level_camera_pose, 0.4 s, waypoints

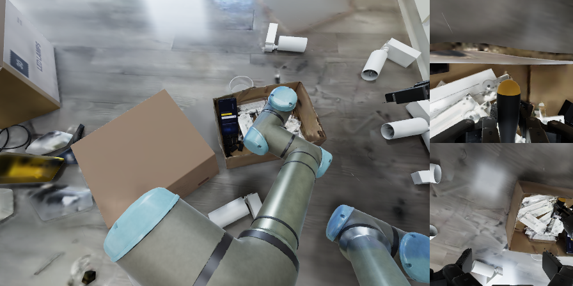R 427 452 309, -17 89 43, -95 -2 -32, 88. L 152 802 336, 0 100 1, -99 0 -16, 28. Camera 862, -7 92 39, 100 8 0
R607613327483589543405498468088 L538700334500600501401500484028

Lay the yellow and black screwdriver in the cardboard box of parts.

L538702334500600500401500484046
